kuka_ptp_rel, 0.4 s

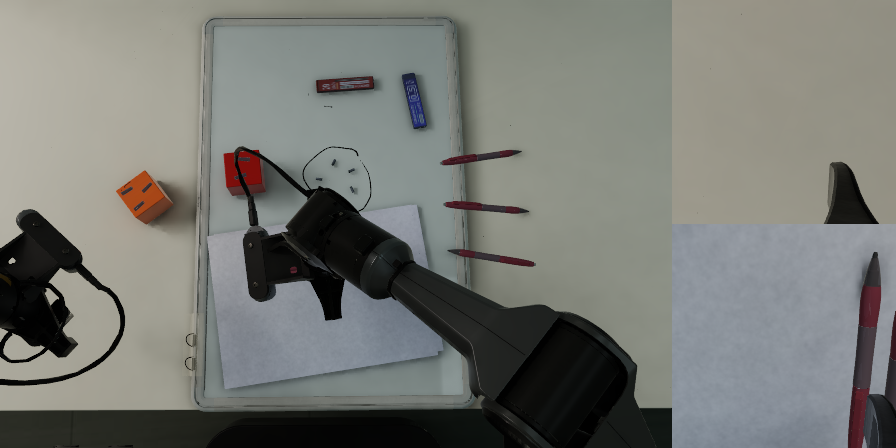R joints 48 121 -82 -2 56 -49, 270 -14 81, 0 0 -100, 99 10 0, 9. L joints 9 85 -40 -5 50 54, 223 324 124, -1 -1 -100, -69 -73 1, 40. Camera 164 -17 865, 19 -2 -98, -4 -100 1

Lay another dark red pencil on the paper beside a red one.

R: PTP_REL {A1 1.42, A2 0.13, A3 5.16, A4 -0.18, A5 -5.24, A6 1.68}
R: GRIP(0.0)
L: GRIP(39.7)
